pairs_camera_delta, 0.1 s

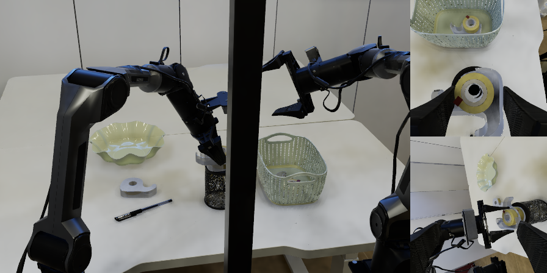R 146 -103 1151, -83 22 51, 42 85 32, 99. L 33 36 1201, 49 74 47, 13 47 -87, 61. Camera 737, 0 -89 -47

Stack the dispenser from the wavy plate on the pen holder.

R: position x=+0 y=+0 z=+0 rotation rx=+0.0 ry=-0.1 rz=+0.0 grip=+1 | L: grip=+19
